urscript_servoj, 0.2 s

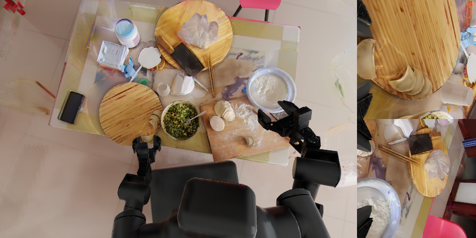R joints 22 -15 -32 -155 -8 74 38, 372 -331 258, 78 21 -58, 26 -97 0, 82. L joints 35 21 -8 -123 23 29 18, 323 224 20, 74 -2 -67, -4 -100 -1, 69. Camera 221 68 1149, 15 -2 -99, -13 -99 0
servoj([0.3914, -0.2611, -0.5589, -2.7015, -0.1475, 1.2929, 0.6668]) # right
rq_move(0) # right
servoj([0.6119, 0.3740, -0.1340, -2.1436, 0.3939, 0.5080, 0.3086]) # left
rq_move(41) # left

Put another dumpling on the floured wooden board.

rq_move(56) # left
